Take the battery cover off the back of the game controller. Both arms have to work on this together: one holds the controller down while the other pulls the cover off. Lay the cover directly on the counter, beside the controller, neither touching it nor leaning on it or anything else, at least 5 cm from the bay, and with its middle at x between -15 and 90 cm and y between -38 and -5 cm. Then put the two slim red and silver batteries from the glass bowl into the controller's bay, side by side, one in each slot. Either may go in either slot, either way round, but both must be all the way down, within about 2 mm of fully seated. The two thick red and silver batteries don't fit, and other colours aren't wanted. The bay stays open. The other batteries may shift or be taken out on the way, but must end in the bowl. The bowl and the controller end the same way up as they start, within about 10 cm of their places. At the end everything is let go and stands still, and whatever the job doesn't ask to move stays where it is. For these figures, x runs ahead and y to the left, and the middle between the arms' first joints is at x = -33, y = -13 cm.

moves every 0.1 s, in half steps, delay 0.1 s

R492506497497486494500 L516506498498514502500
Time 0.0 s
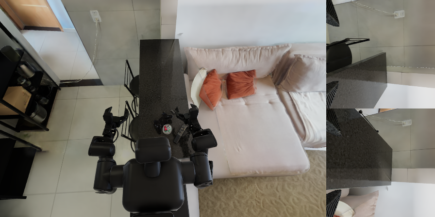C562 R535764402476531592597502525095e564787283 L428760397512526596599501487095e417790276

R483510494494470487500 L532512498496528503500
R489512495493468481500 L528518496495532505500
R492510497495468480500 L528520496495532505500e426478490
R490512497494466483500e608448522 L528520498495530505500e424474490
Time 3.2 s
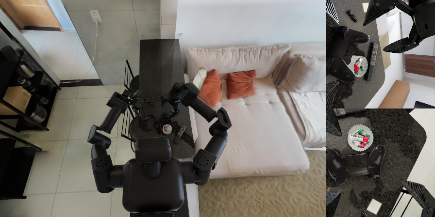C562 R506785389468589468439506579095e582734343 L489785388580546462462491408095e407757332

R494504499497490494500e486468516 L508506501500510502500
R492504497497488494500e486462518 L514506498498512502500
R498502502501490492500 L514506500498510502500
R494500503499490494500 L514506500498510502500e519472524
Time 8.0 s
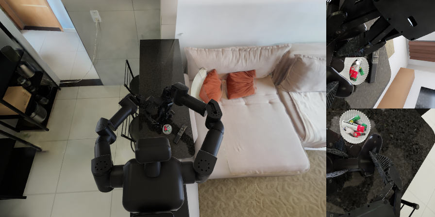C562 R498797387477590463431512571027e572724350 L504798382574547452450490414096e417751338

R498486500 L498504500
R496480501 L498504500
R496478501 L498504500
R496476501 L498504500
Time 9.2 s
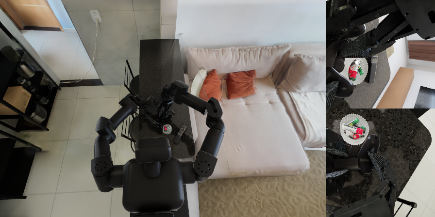C562 R498793387477590463431512571027e572720350 L505798381574546452450490414096e416750339

L496504503
L496504503
L496504503
L496504503
L496504503
L496504503
L496504503
R506470501 L496504503
R514442500 L496504503
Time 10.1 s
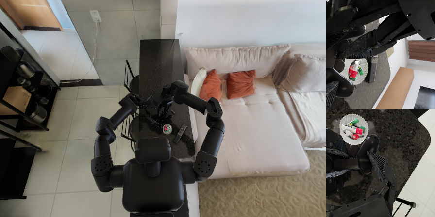C562 R499789387477590462431512571027e573718350 L505798381574546452450490414096e416750339

R513442504 L496504503
R536468509505500503490 L496504503
R560486510505500503490 L496504503
R573492514505502503490 L496504503
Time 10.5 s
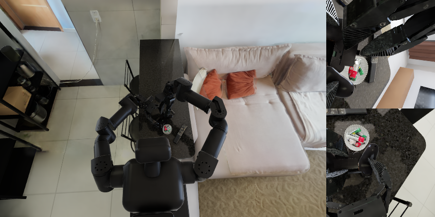C562 R507783388475590464430509571027e579716347 L505798381574546452450490414096e416750339

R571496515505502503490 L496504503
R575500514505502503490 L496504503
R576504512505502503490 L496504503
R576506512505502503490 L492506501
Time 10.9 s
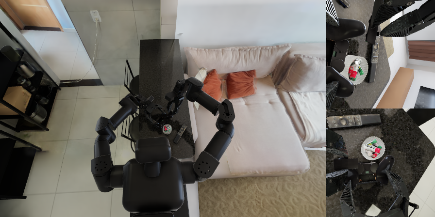C562 R521783391472590467430504571007e587716343 L505798381574546452450490414096e416750339

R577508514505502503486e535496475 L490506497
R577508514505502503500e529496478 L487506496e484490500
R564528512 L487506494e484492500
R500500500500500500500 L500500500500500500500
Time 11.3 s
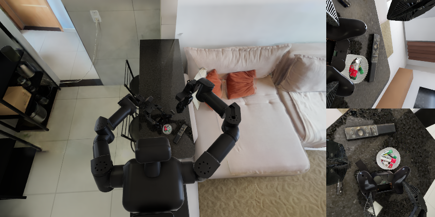C562 R533785393470591470431501572000e592716339 L504798381575546452451490414096e414749339

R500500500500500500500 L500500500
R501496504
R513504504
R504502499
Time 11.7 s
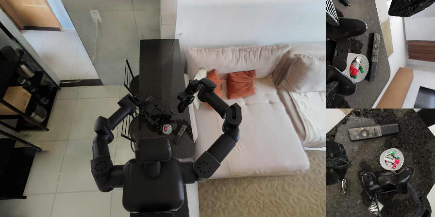C562 R532784394470591471430500571000e593716338 L504798380575546452451490414096e414749339

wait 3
R495508495500516498538 L496504499500500502500
R490514489500532498538 L494506497
R490514483502536498531 L491506495
R490512483502536498513 L487506496
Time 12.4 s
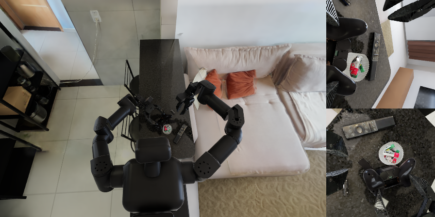C562 R531787393466591477445501584034e597715335 L503798380575546452450490414096e413749338

R487512482500534498500 L487506494
R487512482500534498500 L487504494
R487512482502536498500 L485504494
R487512482502536498500 L485504494
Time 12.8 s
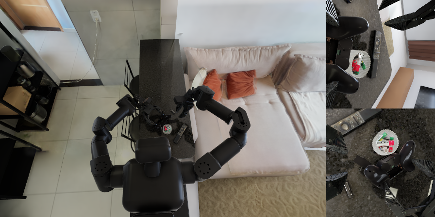C562 R528791389463592489473501596037e602714330 L500798379574546452450490414096e410749338

R488510484500536500500 L487504494
R486510484500534500500 L487504494
R485514482500534498500 L491504495
R485516482500536498500 L496504499
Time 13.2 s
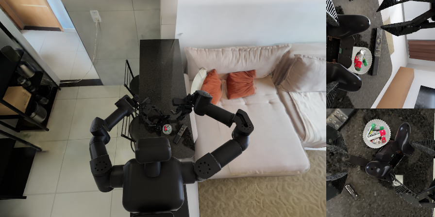C562 R526793387462592500500500600036e604715328 L499798378574546452450490414096e408749337

R486518486500524498500 L498504500
R486520490500512498500e497522505 L498504500
R487520494500506500500e495522505 L498504500
R487518492498504502500 L498504500
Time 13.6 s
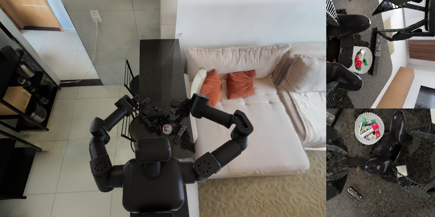C562 R524797386463593504510500599037e603717329 L499798378574546452450490414096e408749337

R491516493498506500500 L498504500
R489514495500506500500 L498504500
R487514494500504500500 L498504500
R491512493498504500500 L498504500
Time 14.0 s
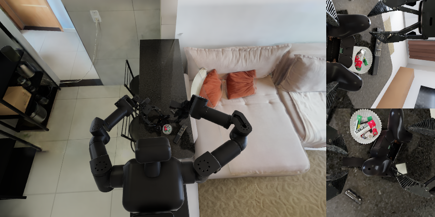C562 R523799386463593506514499599037e603719329 L499798378574546452450490414096e408749337

R493506495 L498504500
R496502499 L498504500
L498504500
L498504500
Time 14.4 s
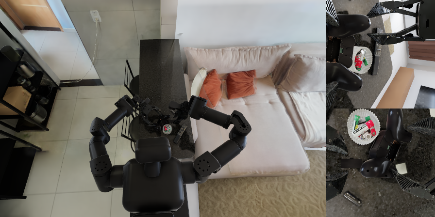C562 R522800385463593506515500599037e602720330 L499798378574546452450490414096e408749337

L498504500
L498504500
L498504500
L498504500
L498504500
L498504500
L498504500
L498504500
L498504500
R496514499 L498500500
R490526499 L498496500
R492522497
R494518497 L498492502
R494516501 L498488502
